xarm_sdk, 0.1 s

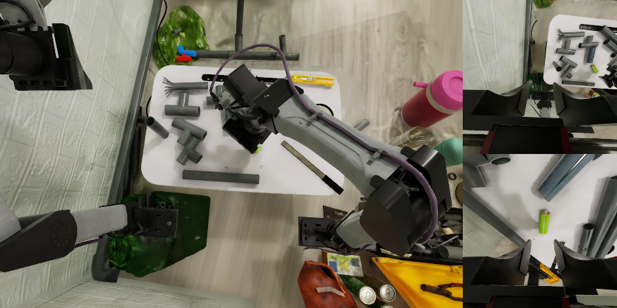R 241 -35 73, 7 22 -97, 81 -58 -7, 52. L 273 330 303, 47 1 -88, 3 -100 1, 54. Camera 56 -2 712, 22 4 -98, 6 -100 -3
right.set_servo_cartesian([241.0, -34.9, 73.3, -176.1, -12.6, 53.6])
right.set_gripper_position(506)
left.set_servo_cartesian([273.2, 329.8, 303.3, 179.6, -28.0, 2.1])
left.set_gripper_position(528)

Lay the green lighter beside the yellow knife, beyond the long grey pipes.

right.set_servo_cartesian([248.4, -27.4, 60.3, -179.4, -14.9, 48.6])
right.set_gripper_position(502)
left.set_servo_cartesian([273.3, 329.5, 303.4, 179.6, -28.0, 2.1])
left.set_gripper_position(537)
